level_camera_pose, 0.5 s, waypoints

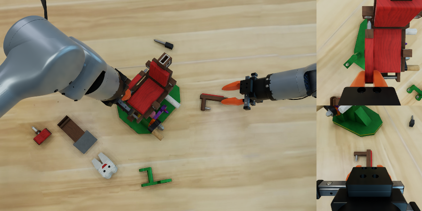R 181 717 253, -70 71 10, 14 0 99, 31. L -80 600 217, 17 97 19, 76 0 -65, 12. Camera 756, 0 95 30, 100 0 0
R545679313430571510514500599031 L480650304517597519576500435012

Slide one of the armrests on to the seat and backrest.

R545679313430570510514500599032 L482650306517597519576500435000
